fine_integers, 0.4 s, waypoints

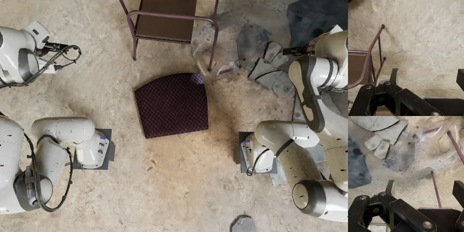R 353 -527 403, 47 -2 -88, 0 100 -2, 88. L 352 531 413, 50 1 -87, 2 100 2, 89. Camera -184 -11 1222, 28 1 -96, 2 -100 -1
35282,-52716,40290,-40,26477,-249,8822,35226,53094,41251,318,26204,219,8880

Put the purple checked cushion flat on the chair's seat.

37819,-50892,37289,-40,26477,-249,4482,36314,50647,38290,1896,27075,572,4545
